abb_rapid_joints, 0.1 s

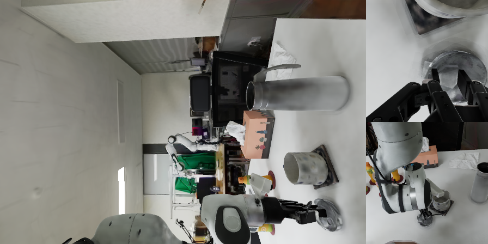R joints -15 34 1 -146 -26 179 -121, 402 -69 28, 0 0 -100, -74 -68 0, 28. Camera 102 -614 386, 81 58 7, 5 6 -100
MoveAbsJ [-15.3,33.5,0.7,-146.1,-25.9,179.0,-121.4], vmax, fine, tool0;
g_MoveTo 27.8;

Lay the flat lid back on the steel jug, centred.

MoveAbsJ [-27.7,22.0,12.6,-149.6,-21.5,167.6,-125.1], vmax, fine, tool0;
g_MoveTo 0.0;
